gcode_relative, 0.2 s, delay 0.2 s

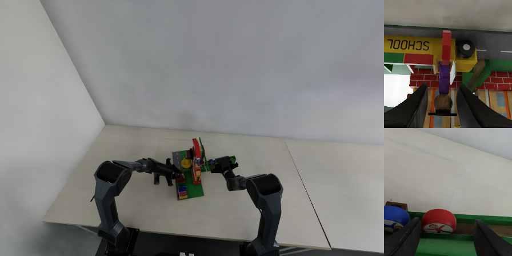R 436 -166 72, 85 17 -50, 29 -95 16, 52. L 327 86 61, 19 -68 -70, 96 27 0, 29. Camera -93 -7 906, 69 4 -72, 10 -99 3

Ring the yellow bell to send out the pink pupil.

T1 G91 G1 X-15.2 Y3.5 Z23.7 A0.0 B-2.2 C2.1 S45.3
T2 G91 G1 X-8.0 Y20.5 Z9.2 A0.3 B-0.2 C-2.0 S25.6
